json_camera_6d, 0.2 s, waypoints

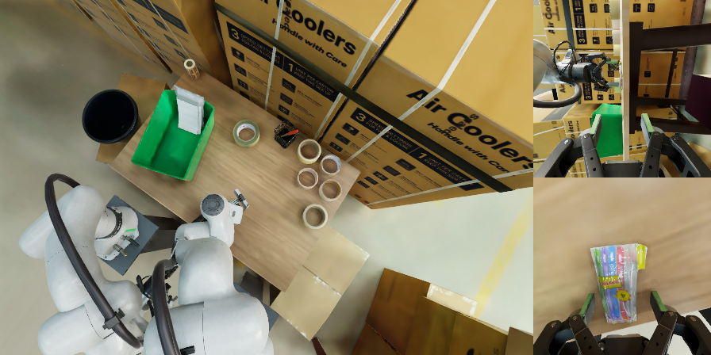R -187 168 1176, -8 25 97, 60 78 -15, 82. L -363 335 1153, 65 -75 14, 0 18 98, 60. Camera 1201, 0 -18 -98
{"right": {"position": [-0.187, 0.168, 1.176], "rotation": [0.794, -0.570, 0.210, 0.602, 0.784, -0.152], "gripper": 0.082}, "left": {"position": [-0.363, 0.335, 1.153], "rotation": [0.761, 0.638, -0.117, -0.003, 0.184, 0.983], "gripper": 0.060}}

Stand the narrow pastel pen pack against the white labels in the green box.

{"right": {"position": [-0.190, 0.163, 1.183], "rotation": [0.794, -0.570, 0.211, 0.602, 0.786, -0.143], "gripper": 0.023}, "left": {"position": [-0.363, 0.335, 1.153], "rotation": [0.765, 0.634, -0.116, 0.002, 0.178, 0.984], "gripper": 0.060}}
